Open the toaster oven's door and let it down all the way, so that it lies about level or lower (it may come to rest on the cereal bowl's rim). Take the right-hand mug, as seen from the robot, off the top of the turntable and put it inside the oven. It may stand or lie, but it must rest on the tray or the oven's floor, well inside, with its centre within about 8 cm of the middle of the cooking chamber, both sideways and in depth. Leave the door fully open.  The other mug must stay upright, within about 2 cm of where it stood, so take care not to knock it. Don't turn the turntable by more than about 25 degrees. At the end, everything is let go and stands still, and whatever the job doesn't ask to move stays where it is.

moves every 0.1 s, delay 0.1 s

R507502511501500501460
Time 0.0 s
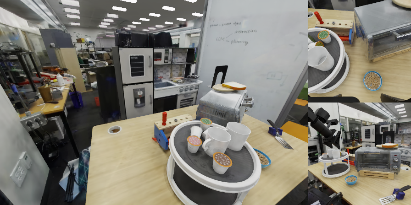C526 R623552329462568563586501551074

R514504523502500501460
R525509538502500501460
R529517545501498500463
R531522550501496500484
R529520550501494501500
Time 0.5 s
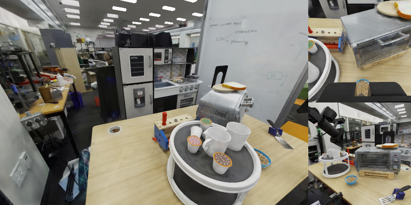C526 R632552343464563569589500546000

R528517551502493502500
R527515552503493503500
R526515549503493503500
R525516547502494503500
R520515538501494502500
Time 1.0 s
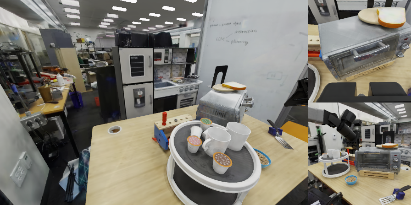C526 R648558368462557572588500547000

R515513530501495502500
R507510516500495502500
R502508508499496501500
R499508503499497501500
R499509502
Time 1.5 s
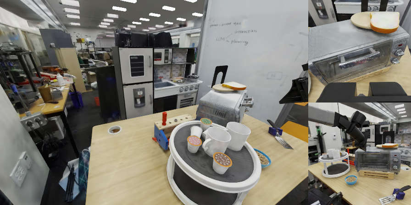C526 R651559375459555573587500549000

R500510501498498501500
R500511500497499501500
R501511500497499501500
R501508500
R501505500
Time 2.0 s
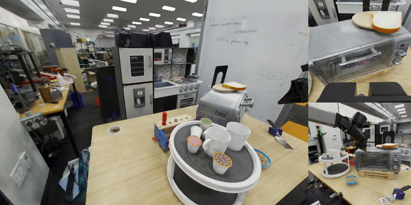C526 R651560375457555572586501551000

R501502499
hold
hold
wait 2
R492502511
R485503523498500499500
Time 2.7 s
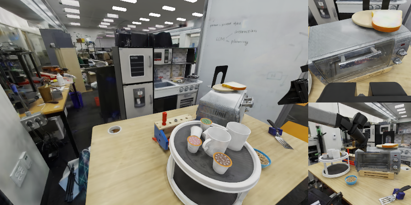C526 R651561376457556571586501551000

R477503537
R471501544498501498500
R468499547499502498500
R470498548499503498500
R475501542498504498500
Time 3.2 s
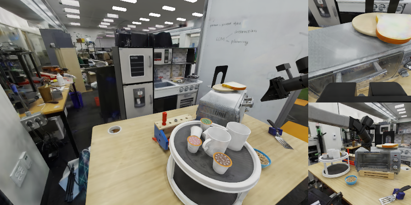C526 R642563391456559568584502554000

R479504537498504498500
R486510525498505497500
R491514516497504497500
R496517506496504497500
R499517503496503497500
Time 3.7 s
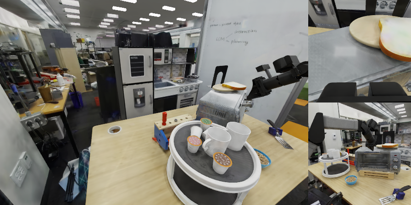C526 R636568403458563565585501553000

R503515497497503497500
R505516493498503498500
R511518487497503498500
R514518479496502497500
R521518473494502497500
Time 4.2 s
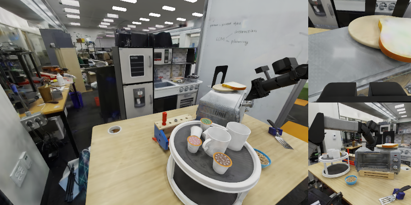C526 R636568403458561568585499553000

R528518468492503498500
R532520465492503499500
R532521465494502499500
R531524465497501500500
R532527465500501501500
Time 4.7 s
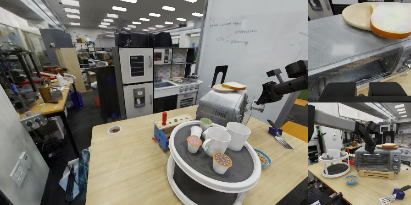C526 R646572394460563567586500551000

R531531466501501502500
R531535466502501502500
R527537468503501503500
R525540469503501503500
R521542471503501503500
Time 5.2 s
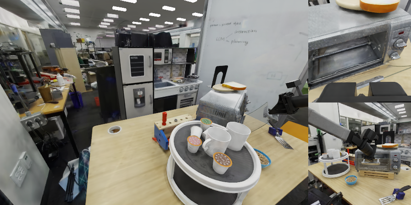C526 R659582384459555573587500549000

R518542473504500503500
R513542476504500504500
R510542477504500505500
R508549479503500505500
R505556478501500506500
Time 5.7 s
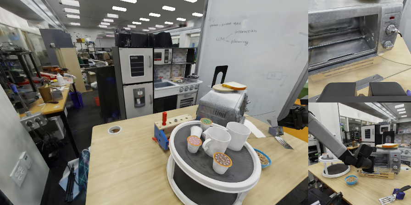C526 R668596378458541581588496548000

R502559479499500507500
R498557481499501508500
R496546482499501508500
R495536482497500507500
R500521477496500506500
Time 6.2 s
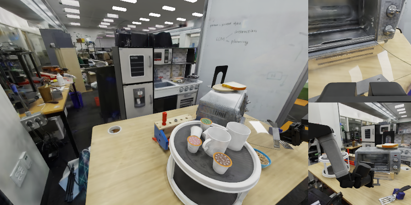C526 R670615374457534583588497547000

R506509473497500504500
R509502469498500503500
R509497469
R504491480
R501485492504499500500
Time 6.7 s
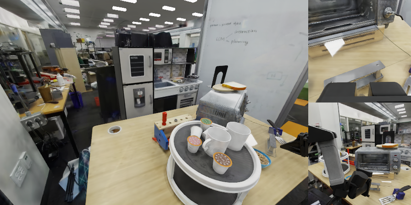C526 R674621364456537582589504545000

R498484499505499499500
R498486499503499499500
R498488498
R498488499
R499492499
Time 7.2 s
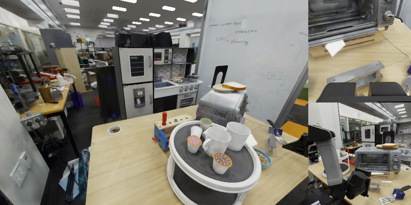C526 R674618364456535583589502546000

R498497498
R498500498
hold
hold
hold
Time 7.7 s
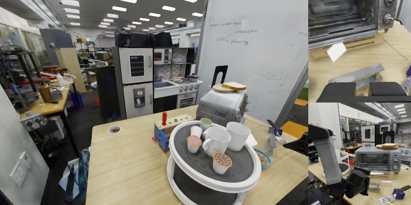C526 R674617363456534583589502547000

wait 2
R496488496501499501540
R492476492503498501540
R483462487505496502540
R476456484505495503540
R465460479503494504526
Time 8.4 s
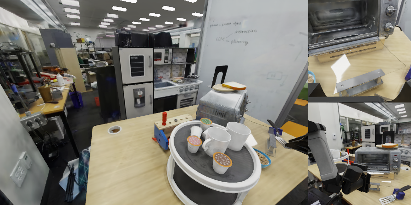C526 R672608360455531583588499548054

R457464476502493505515
R449469473501493505500
R446471471500495505500
R446472471499496505500
R450472473499498504500
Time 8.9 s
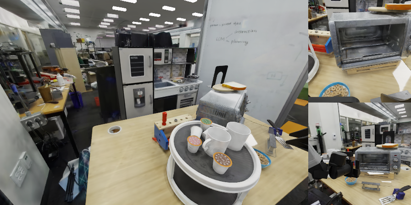C526 R651591349442524578580498560074

R453472475499500504500
R453472475499501504500
R453476477499501504500
R454480480499502504500
R455488483498503503500
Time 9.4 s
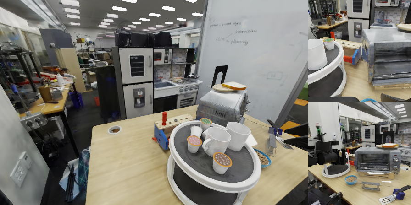C526 R623575335431518570571498570074

R455493486497503503500
R455498490498504503500
R453499495499504503500
R452501499499504503500
R452502502499504503500
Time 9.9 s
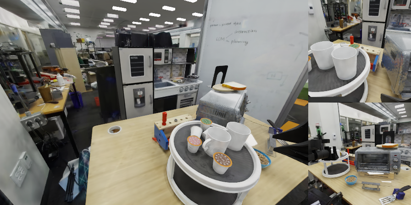C526 R601576325425518564565499576074

R460499505500504503500
R468498507500505503500
R482497510499505503500
R490496511499505503500
R495495511500505503500
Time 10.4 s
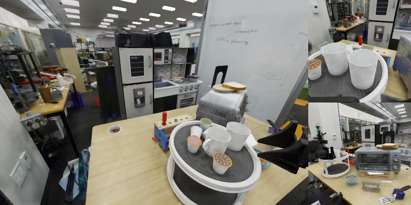C526 R590577323424517563564499577074

R495495510500504503500
R494495509499504502500
R494497508499503502500
R495496506
R498499503
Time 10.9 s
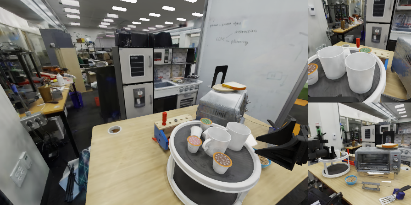C526 R589576325426516566567500575074

R499499502
R499499501
hold
hold
hold
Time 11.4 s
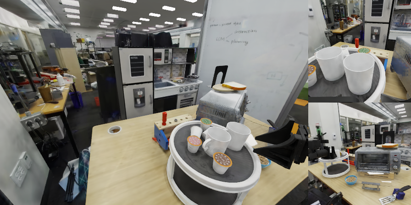C526 R589576325427516566567501574074

R491499506
R482499512
R478500516
R479502516
R482504516
R482505516
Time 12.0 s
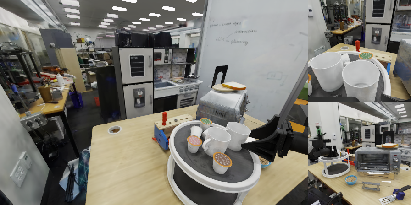C526 R581576332426516566567500574074

R483504515
R484504514
R490503508
R496503503
R500502500
